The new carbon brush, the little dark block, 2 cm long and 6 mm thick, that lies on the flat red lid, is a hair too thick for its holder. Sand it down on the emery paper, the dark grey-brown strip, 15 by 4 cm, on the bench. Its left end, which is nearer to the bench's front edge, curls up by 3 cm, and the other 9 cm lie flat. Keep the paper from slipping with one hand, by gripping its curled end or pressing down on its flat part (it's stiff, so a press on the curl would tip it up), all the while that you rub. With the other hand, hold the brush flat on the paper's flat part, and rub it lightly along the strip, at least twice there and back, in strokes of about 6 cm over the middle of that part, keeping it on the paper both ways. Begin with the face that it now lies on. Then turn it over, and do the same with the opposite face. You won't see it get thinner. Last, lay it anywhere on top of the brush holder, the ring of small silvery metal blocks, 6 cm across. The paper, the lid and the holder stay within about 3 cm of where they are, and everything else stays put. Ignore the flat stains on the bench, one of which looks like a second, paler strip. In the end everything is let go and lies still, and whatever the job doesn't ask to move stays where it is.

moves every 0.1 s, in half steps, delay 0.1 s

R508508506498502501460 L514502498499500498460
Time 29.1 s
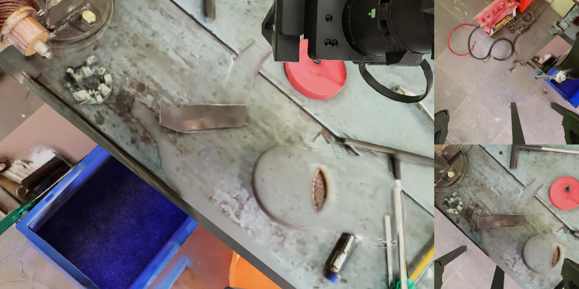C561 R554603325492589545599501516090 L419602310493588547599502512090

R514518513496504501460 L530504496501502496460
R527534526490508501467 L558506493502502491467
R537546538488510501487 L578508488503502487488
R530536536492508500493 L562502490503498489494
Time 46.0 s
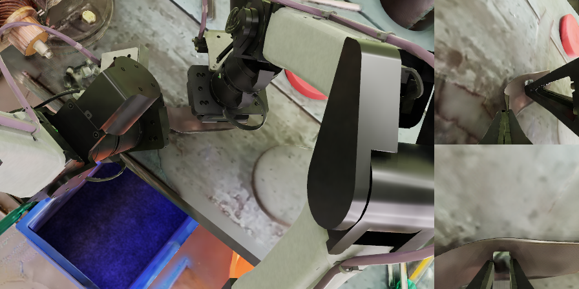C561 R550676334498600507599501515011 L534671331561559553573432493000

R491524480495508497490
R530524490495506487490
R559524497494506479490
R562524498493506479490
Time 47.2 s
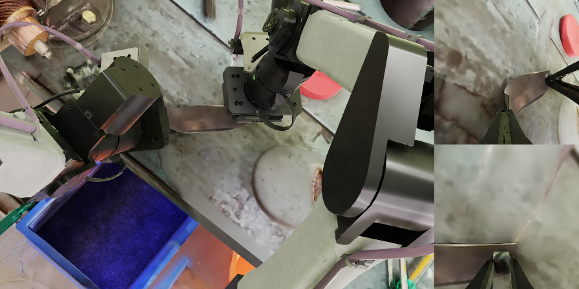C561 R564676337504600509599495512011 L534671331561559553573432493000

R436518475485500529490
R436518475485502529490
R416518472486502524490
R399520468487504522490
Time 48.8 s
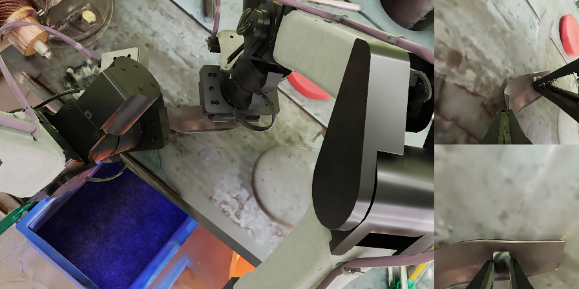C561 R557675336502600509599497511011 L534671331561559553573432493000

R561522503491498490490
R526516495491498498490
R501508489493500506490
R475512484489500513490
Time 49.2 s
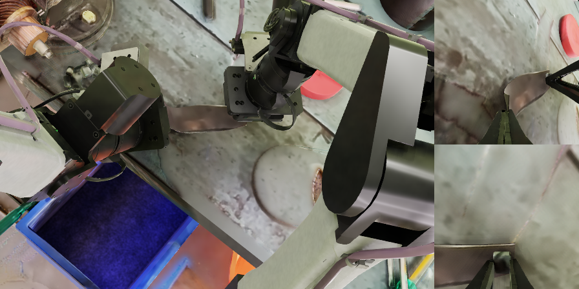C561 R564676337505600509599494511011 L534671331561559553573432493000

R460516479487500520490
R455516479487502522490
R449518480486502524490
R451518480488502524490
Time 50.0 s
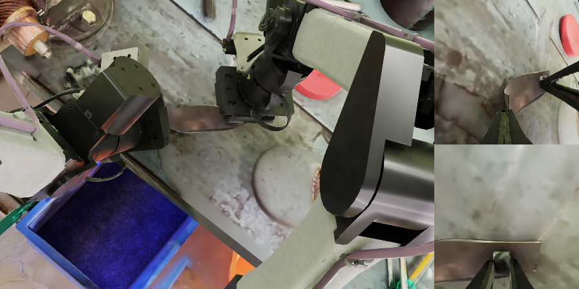C561 R559676336498600507599501513011 L534671331561559553573432493000

R455520479489504513490
R461520477489504513490
R467520476489504513490
R471518476489504513490
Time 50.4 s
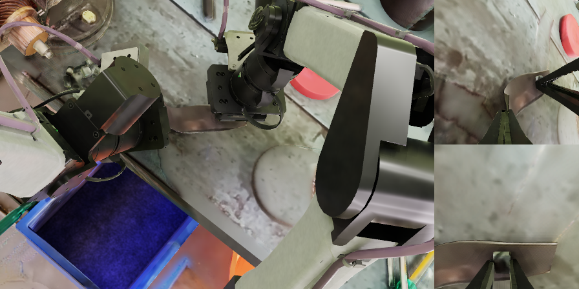C561 R557676336498600506599502513011 L534671331561559553573432493000

R473518476489502513490
R473518476489502513490
R500500500500500500490
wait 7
R498502499500500500519
R498502499500500500519
R498502499500500500515
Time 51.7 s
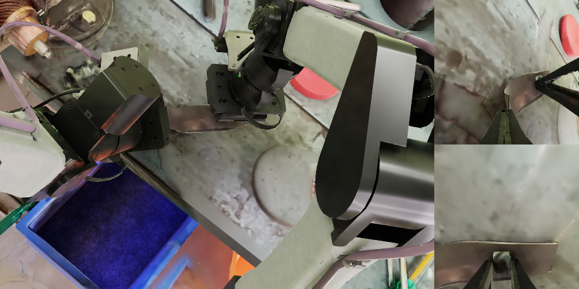C561 R557676336498600507599502512021 L534670331561559553573432493000

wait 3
R504496491487502497500
R506492482476502496500
R504492484476502496500
R503496487467502494500
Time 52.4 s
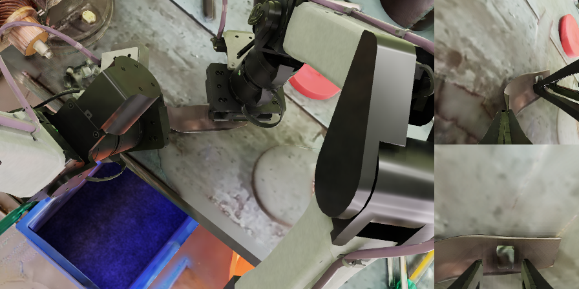C561 R556674335498600503599502513029 L534670331561559553573432493000

R504502483456502491500
R503506489448504489500
R503506489446504489500
R504508483452504490500
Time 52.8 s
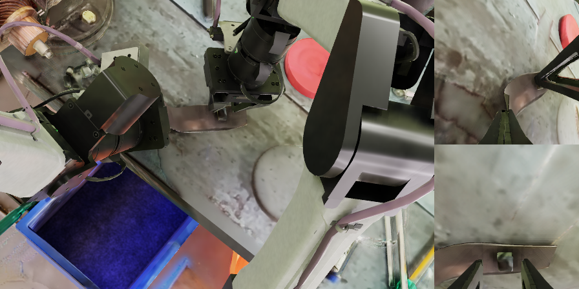C561 R556674338501599489599501513029 L534670331561559553573432493000

R505506478461504492500
R504506476467504492500
R505504478476502494500
R505504480481502497500
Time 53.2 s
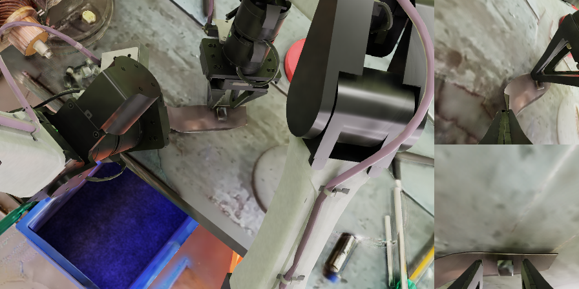C561 R556675339503597475599500512029 L534670331561559553573432493000

R505504480484502496500
R506504484487502497500
R505506486489502497500
R505506488489502497500
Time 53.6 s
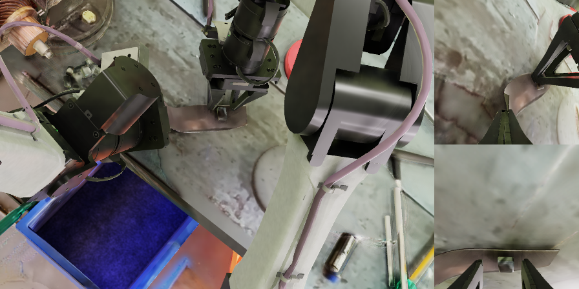C561 R556674338504596473599499511029 L534670331561559553573432493000

R503506489489500499500
R504504491493500498500
R503500495
hold
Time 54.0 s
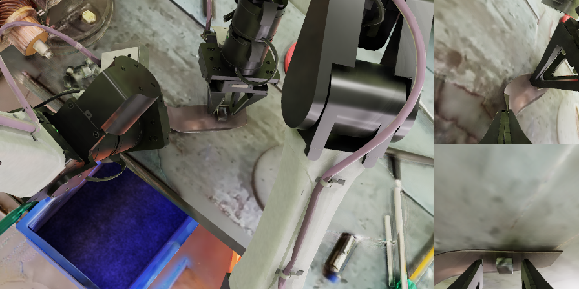C561 R556675337505595468599499511029 L534670331561559553573432493000

hold
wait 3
R502504499
R505510497
R505510497501500502471
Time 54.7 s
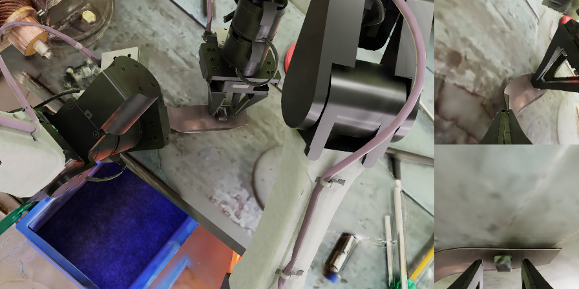C561 R556675337505595468599498511029 L534670331561559553573432493000

R503508497501500502471
R503508495501500502489
R501508496500500500490
R501508496500500500490
R501508496
R500502508516500504490
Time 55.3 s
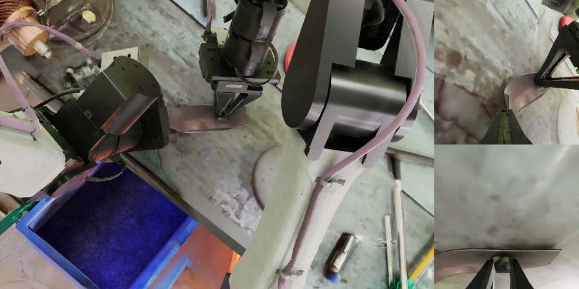C561 R556675337505595468599498511011 L534670331561559553573432493000

R499494521533500506490
R498486523547500506490
R498480525556498508490
R499478529562498509490
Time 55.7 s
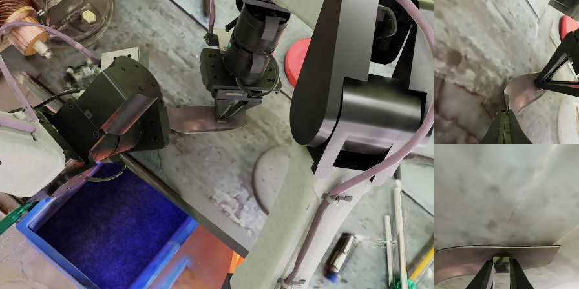C561 R557675336505598479599497511011 L534671331561559552573432493000

R497476536567498510490
R497474544569496511490
R494472549571496511490
R495472551573496510490
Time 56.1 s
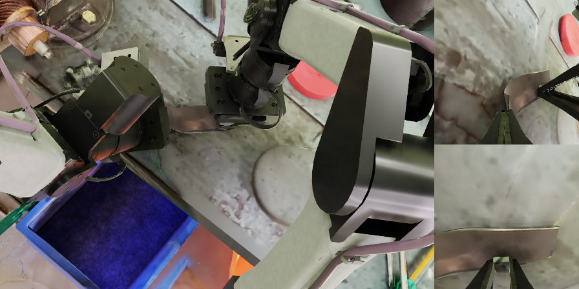C561 R557675333502600503600498510011 L534670331561559552573432492000

R495470553575496510490
R495468553575496510490
R493466553575494510490
R494464555575494510490
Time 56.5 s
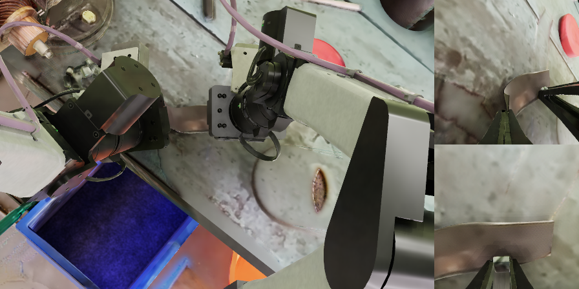C561 R557675332498596529600499509011 L534670331561559553573432492000

R494462555577494509490
R495462553577494509490
R495462551579494509490
R495460545576494507490
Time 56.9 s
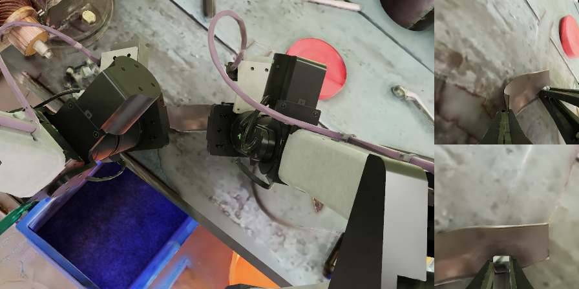C561 R557675333494583556600501509011 L533670331560559553573432493000

R496460540574494506490
R496468534566494506490
R497472530557496504490
R499478521546496503490
